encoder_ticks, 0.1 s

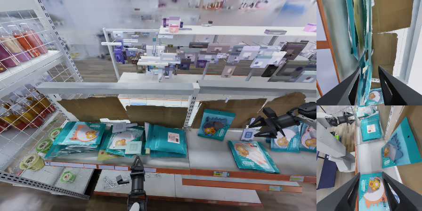R joints -13 -87 28 96 -45 -7 72, 467 -437 237, 3 71 -70, 97 -18 -14, 54. L joints -40 8 -13 -120 90 -22 4, 377 170 72, 98 12 -13, 13 -1 99, 43. Torso joints -137. Base. Camera 155 59 723, 71 0 -70, 0 -100 0
1902,1054,2371,3138,1538,1973,2872,54,1595,2135,1896,685,3070,1800,2090,43,-137,0,0,2048

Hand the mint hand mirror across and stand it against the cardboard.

1904,1054,2372,3139,1538,1973,2871,55,1605,2135,1897,687,3071,1800,2088,45,-137,0,0,2048
